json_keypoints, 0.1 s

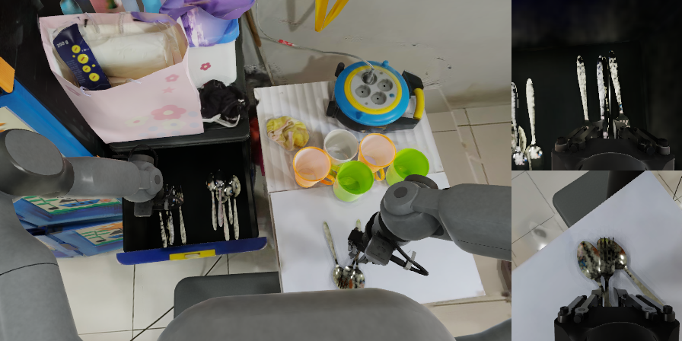R 231 -260 27, -11 8 -99, 55 84 0, 19. L 447 234 -174, 4 0 -100, 3 100 0, 16. Camera 102 -17 976, 36 -2 -93, -6 -100 0
{"right": {"points": [245.2, -269.0, 145.6, 220.7, -276.5, 26.7, 242.2, -243.5, 26.8]}, "left": {"points": [441.9, 233.8, -54.4, 447.2, 251.7, -174.3, 446.1, 215.4, -174.3]}}

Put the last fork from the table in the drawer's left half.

{"right": {"points": [244.3, -268.9, 143.7, 220.0, -275.8, 24.9, 240.9, -243.7, 24.9]}, "left": {"points": [440.8, 236.0, -50.4, 445.6, 255.1, -170.2, 444.5, 217.8, -170.4]}}
